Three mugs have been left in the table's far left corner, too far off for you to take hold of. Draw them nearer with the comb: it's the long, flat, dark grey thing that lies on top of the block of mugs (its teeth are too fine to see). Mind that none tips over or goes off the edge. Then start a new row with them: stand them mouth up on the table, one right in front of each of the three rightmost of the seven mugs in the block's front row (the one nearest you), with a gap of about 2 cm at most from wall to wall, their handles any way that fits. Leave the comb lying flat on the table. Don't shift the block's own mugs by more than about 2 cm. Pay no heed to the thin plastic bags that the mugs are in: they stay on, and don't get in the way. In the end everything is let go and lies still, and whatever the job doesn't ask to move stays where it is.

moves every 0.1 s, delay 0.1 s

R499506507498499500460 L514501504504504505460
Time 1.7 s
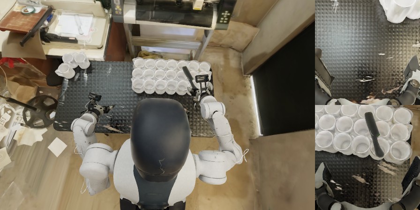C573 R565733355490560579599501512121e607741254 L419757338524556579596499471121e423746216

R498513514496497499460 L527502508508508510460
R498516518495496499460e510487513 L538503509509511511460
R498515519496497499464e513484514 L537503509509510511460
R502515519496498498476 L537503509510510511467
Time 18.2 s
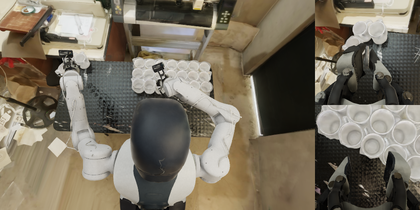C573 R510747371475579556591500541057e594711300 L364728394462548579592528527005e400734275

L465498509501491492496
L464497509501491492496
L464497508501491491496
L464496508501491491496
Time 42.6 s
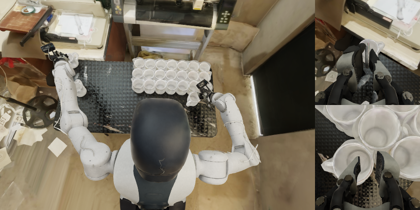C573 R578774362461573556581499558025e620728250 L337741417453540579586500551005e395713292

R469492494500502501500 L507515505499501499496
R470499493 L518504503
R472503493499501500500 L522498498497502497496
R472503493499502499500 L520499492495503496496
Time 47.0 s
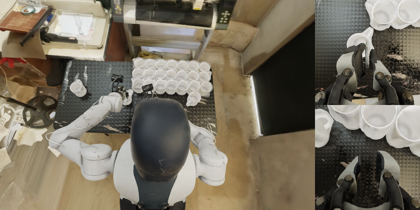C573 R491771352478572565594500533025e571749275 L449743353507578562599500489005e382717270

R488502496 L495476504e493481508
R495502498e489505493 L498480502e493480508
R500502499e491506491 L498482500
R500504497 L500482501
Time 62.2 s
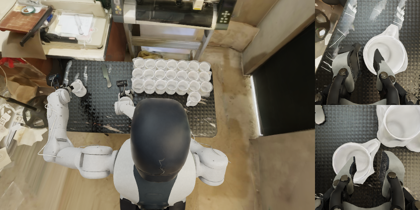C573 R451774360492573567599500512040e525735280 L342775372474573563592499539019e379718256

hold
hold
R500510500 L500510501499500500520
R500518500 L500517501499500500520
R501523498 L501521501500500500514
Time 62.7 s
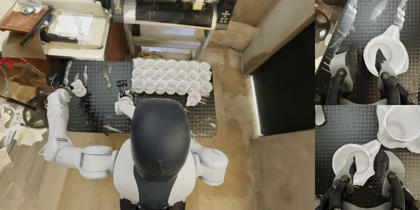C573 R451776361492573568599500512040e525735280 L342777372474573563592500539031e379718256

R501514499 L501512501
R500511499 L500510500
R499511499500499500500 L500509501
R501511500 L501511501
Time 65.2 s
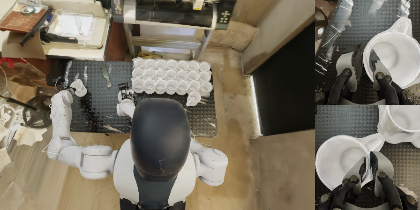C573 R452783360492574567599500513006e526735280 L342783372474574562592500539006e381721258

R499497501 L499498500
L499497500
R499498501 L499496501
R499498501 L499496501
R499498501 L498496501
R499498501 L498496501
R499497501 L498496501
R499498501 L498496501
R499498501 L498496501
R499498501 L499497501
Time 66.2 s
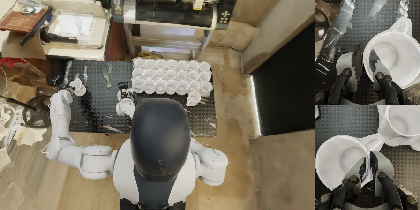C573 R452782360492573568599500513006e527735281 L342782372474573563592500539006e381720258

R499498500 L499498501
R499498500
R499498500
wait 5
R513499495 L515500497500502500495
R526497490 L530500494500503500495
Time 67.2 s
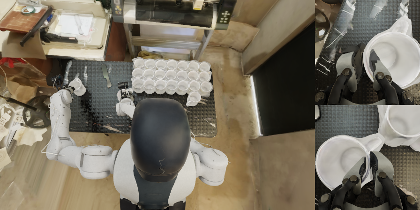C573 R453780360491573568599500513006e529737280 L343781372474573563592500538006e380720256

R532500488 L537502492500505500495
R533502488 L537502491500505500495
R534501489 L536501491500504500495
R534500490e525520483 L536501492500505500495
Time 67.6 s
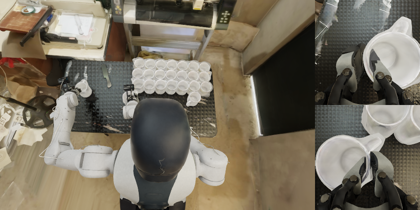C573 R465779354491573568599500513006e540745277 L358781369478573565594500533006e379720250

R535500492500501500495e522519479 L536502492499505500495
R534502490498502501495 L536501492499504500495
R534501493 L536501492500504500495e504506489
R535499495e520514479 L537501492500505500495e505507489
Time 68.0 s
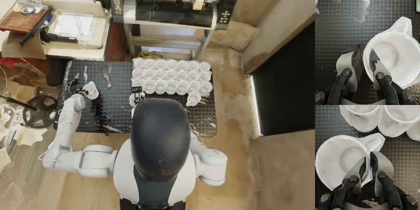C573 R476778351491573568599500512006e548750272 L370781366481573565596500528006e379720246

R537499495e517514473 L538502491500505499495
R535502493 L537501492500504500495
R535501494499502500495 L536502493500504500495
R536498496e515509477 L539503492499505499495
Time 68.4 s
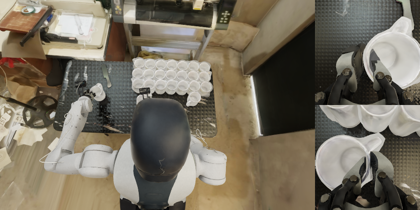C573 R489777349492573568599500512006e556755264 L384780363485573567597500522006e380722243

R535498497e511509472 L538503491499505499495
R535498497 L538502492500505500495
R535496499 L538503492500504500495
R535494500e513503484 L539503492499504499495
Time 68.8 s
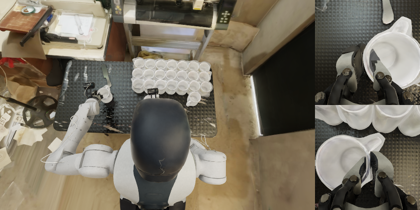C573 R504775347492573568599500511006e562757256 L400780359489573568599500516006e381723242

R534492501e509503484 L539502493499505499495
R534491502499502500495 L539500494500505500495e508511500
R533490503 L538501494500505500495e509512500
R533489503 L540501494500505499495
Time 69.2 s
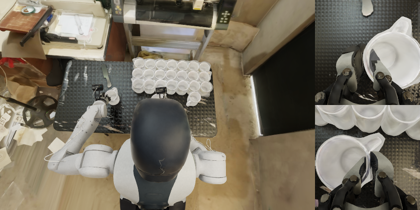C573 R515771348493573568599500511006e567758252 L412781356493573567599500510006e383726242

R533489503 L539500495500504499495
R533488504500501500495e513499495 L539500495500504499495
R533488503e512499495 L540500495501505499495
R533488502 L540500495501505500495
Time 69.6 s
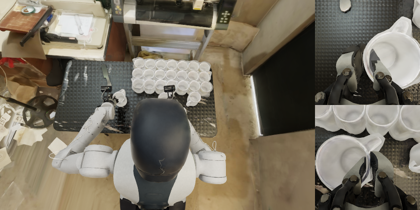C573 R529765348493573568599500510006e574757251 L428781354497573568600500504006e386730244

R533489502 L539501495500505500495
R534488503500502500495 L540500495500505499495e516517506
R534489502 L541499496500505499495e519519505
R534489503 L541500495500504498495
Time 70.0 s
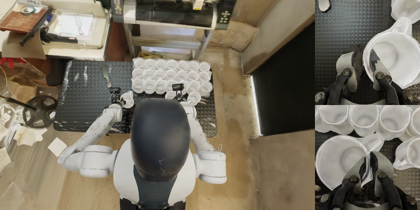C573 R541760349493573568600501509006e580756250 L442781351501573568600501497006e391734247

R535491502 L540499497500504499495
R536492502e529490498 L540499497500505499495
R535493502e532488498 L540499498500505499495e522517507
R537495503 L539500498500505499495e526519505
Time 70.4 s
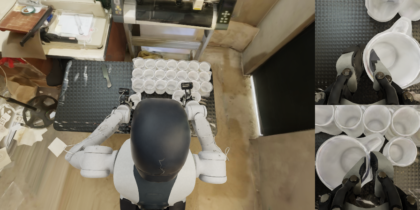C573 R554757349493574567600501509006e589753248 L457781350505573568600501491006e398740251

R538496503 L541500498500505499495
R537499502500502499495e530486490 L540500499500504499495
R537500502e533482490 L540499500500504499495
R539501502 L541499501500505499495e529514508
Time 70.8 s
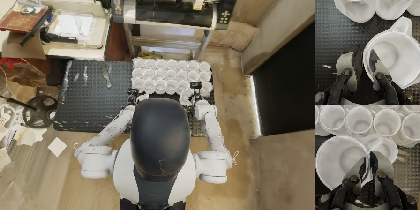C573 R565756349493573568600501508006e597750245 L470781349509573567599500486006e406745253

R539501502 L540499501500505500495e531514506
R538501502e525483487 L540500500500504499495
R537502501e527480487 L540500500500504499495
R539502501 L539499501500505499495
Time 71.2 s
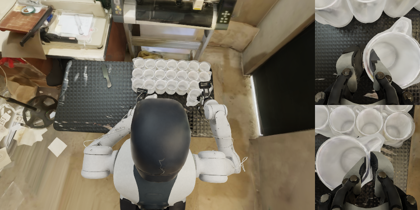C573 R578756350494573568600501508006e605744240 L484781349513573567598500480006e416749257

R538501501 L540499501500505499495
R538501502e516485489 L540499501500505500495e531507507
R537501502e517483490 L540499500500504500495e532506506
R537503501 L540499502500504499495
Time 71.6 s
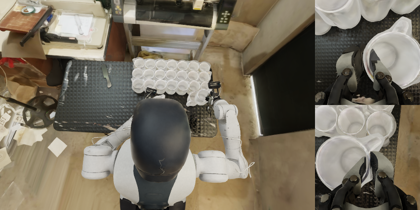C573 R592756350494573568600501508006e611739236 L499781349517573566597501474006e426751261

R536504502500502499495 L540500505500505499495
R535504502 L539499506501505499495
R526515503e505494494 L539499508500504499495
R518526503e502497494 L539500509500504500495
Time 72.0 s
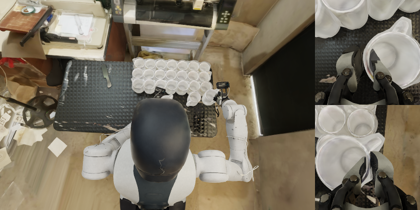C573 R605758350496573569600499507006e614736233 L513782351521574564595500469006e436752265

R513533501 L538499511501505500495
R506535502 L538500510501505499495
R500534503 L538500511500504499495e530494510
R495532502 L536500509500504500495
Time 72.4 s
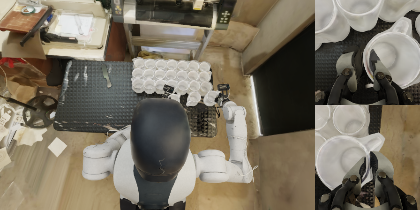C573 R609770352496573569600499506006e613737231 L527783355525573563593500463006e447750270

R497520501 L524498506
R497515503 L517501507
R496514505 L516504508500502499495
R495514505 L516504507
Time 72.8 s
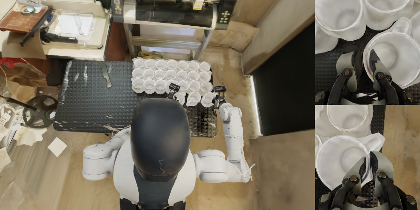C573 R608778353496573568600499506006e611739231 L536784358526573562592500461006e454747273

R496511504 L512503507
R498508504 L512502505e505494510
R498507503 L510500504e502494511
R499506503 L508499504
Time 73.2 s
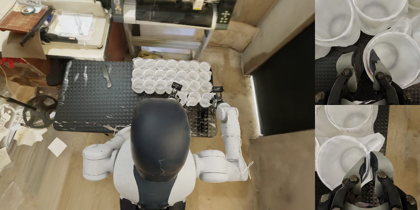C573 R606783354496573568600499507006e610740232 L540786361527574562592499460006e458745276

R499505502 L508500503
R499505502 L509500501
R499505502 L509500502501502500495
R500504502 L508500502e500496507
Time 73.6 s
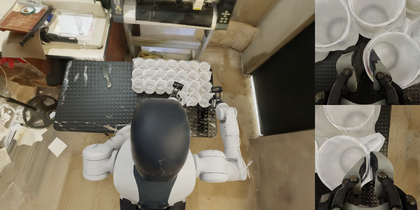C573 R605785355496573568600499507006e609741233 L542787362528573562591500459006e459744278

R500501502 L505499500e499497506
L503497500
L503498499
L504498499
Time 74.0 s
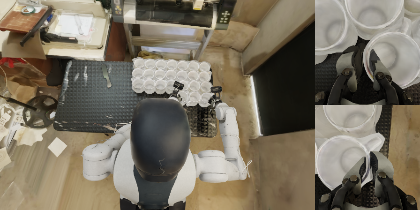C573 R605786355496573568600499507006e609741233 L542787362528573562591500459006e459743279

L504498498
L504497498
L504497498
L504498498
L503498499
L503498499
L503498498
L503498498
L504498499
L503499498
L504498498
L504498498
L504498498
L504498498
R501500500500500500523 L504498498500500499521
R501500500500500500523 L504498498500500499521
R500501499499500500518 L502499498500500500517
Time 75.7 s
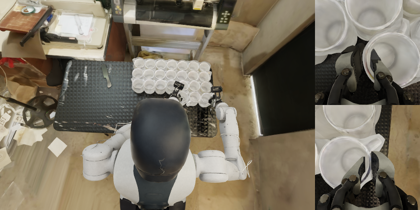C573 R605785356496573569600500506016e609741234 L543787362528573562591500459015e459743279

R499503498
R499503498 L501501498
R499503498 L501502498
R499504497 L501502498
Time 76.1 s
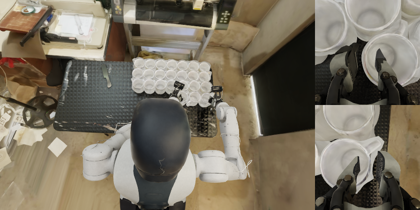C573 R605784356496573569600500506027e610740234 L543786362528573563591500459025e459743280

R499488497 L500482498
R499472497 L500462498
R499461500 L494451495
R498461500 L485456489
R494462500 L476463484
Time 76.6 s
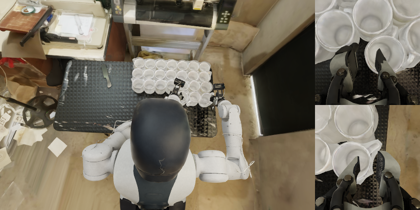C573 R605773355496573568600500506027e612739235 L541772361528573562591500459025e456742283

R492462500 L472466481
R494477500 L482481488
R498492500 L495495495
R500503498 L500503497
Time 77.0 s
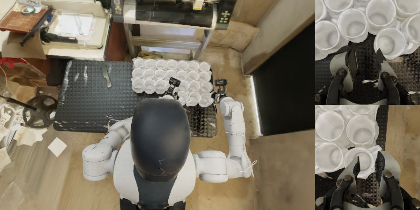C573 R603761356496573569600500506027e614737238 L533761356528573563591500459025e448743284

R500503498 L500503498
R500503498 L500503498
R500503498 L500503498
R500502499 L500503498
R500502499 L500503498
R500502499 L500503498
R500503498 L500502498
R500503498
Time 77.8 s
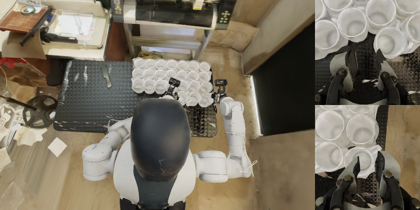C573 R603761356496573568600500506027e614737238 L533762356528573562591500459025e448743284

R499502499
R499502499
R500502499
R500502499
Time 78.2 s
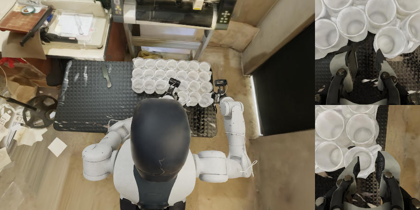C573 R603761356496573568600500506027e614737238 L533762356528573562591500459025e448743284

R500502499
R500502499
R499502499
hold
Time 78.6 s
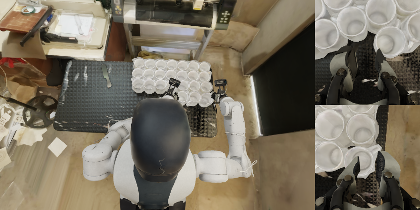C573 R603761356496573568600500506027e614737238 L533762356528573562591500459025e448743284

hold
hold
hold
hold
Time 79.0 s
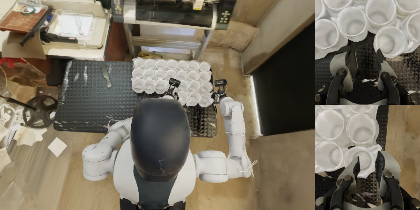C573 R603762356496573568600500506027e614737238 L533762356528573562591500459025e448743284

done
